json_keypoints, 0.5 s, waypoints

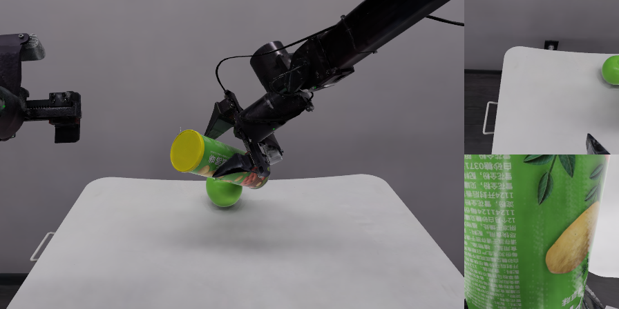R 371 47 164, 17 73 -66, -79 -30 -54, 65. L 259 274 257, 83 -7 -55, -4 -100 6, 88. Camera -227 28 447, 91 -2 -42, -3 -100 0
{"right": {"points": [350.7, -40.2, 243.5, 404.7, 60.1, 186.6, 337.8, 34.2, 141.0]}, "left": {"points": [158.6, 282.2, 323.1, 256.8, 220.6, 260.8, 260.8, 328.1, 254.1]}}

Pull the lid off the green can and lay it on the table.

{"right": {"points": [284.7, 22.5, 218.2, 353.8, 120.1, 193.6, 313.6, 134.6, 179.3]}, "left": {"points": [230.0, 233.4, 397.3, 270.0, 167.7, 290.6, 295.2, 272.5, 289.9]}}
